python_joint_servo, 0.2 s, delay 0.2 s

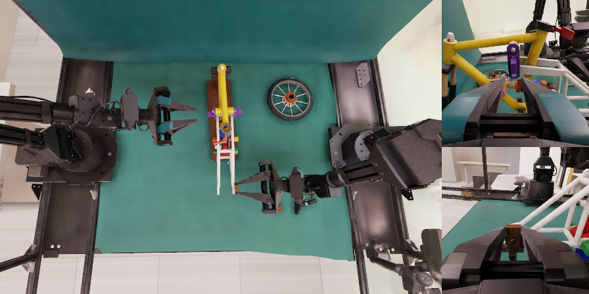R joints 26 23 54 25 -80 -8, -121 -45 121, -5 100 2, 100 5 6, 19. L joints 17 -12 64 18 -55 -3, 65 89 228, 5 -100 3, -99 -6 -14, 21. Camera -150 25 793, 22 -2 -97, 0 -100 2
right.servo_j([0.455, 0.404, 0.947, 0.428, -1.396, -0.139])
right.gripper.move(0.019)
left.servo_j([0.304, -0.217, 1.122, 0.323, -0.954, -0.054])
left.gripper.move(0.021)

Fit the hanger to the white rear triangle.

right.servo_j([0.458, 0.415, 0.944, 0.435, -1.415, -0.127])
right.gripper.move(0.000)
